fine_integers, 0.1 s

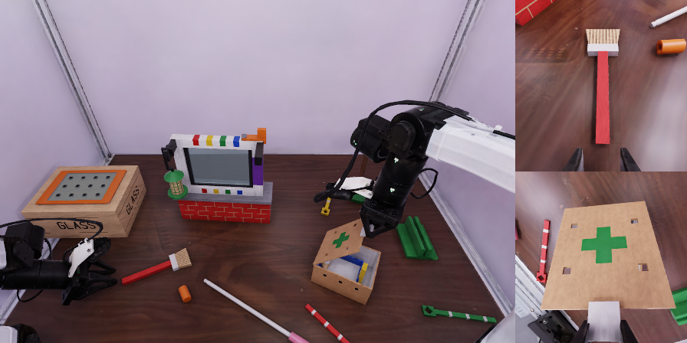R 234 -241 189, -1 9 -100, 87 -49 -5, 24. L 208 338 43, 35 -69 -63, -89 -45 0, 30. Camera -158 -20 663, 77 2 -64, 2 -100 -1
23386,-24077,18860,-26434,-15341,-567,2443,20775,33785,4250,21281,-13028,10055,2964

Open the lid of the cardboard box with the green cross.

24234,-24153,20176,-27084,-15231,-581,2266,20773,33779,4251,21257,-13021,10075,2980
